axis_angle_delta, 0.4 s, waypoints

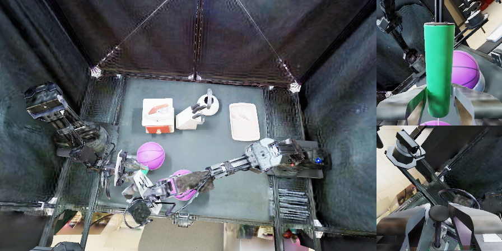R -261 196 298, -20 85 -49, 67 48 57, 25. L -159 180 177, -12 -99 -8, -76 14 -64, 24. Camera -296 0 1042, 39 1 -92, 8 -100 2

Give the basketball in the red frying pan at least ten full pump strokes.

right position: -0.3 -0.9 0.0; rotation: 0.72 0.15 0.68 3.0; gripper: 0.0
left position: 0.2 0.1 -0.3; rotation: 0.66 -0.71 0.25 1.0; gripper: 0.0
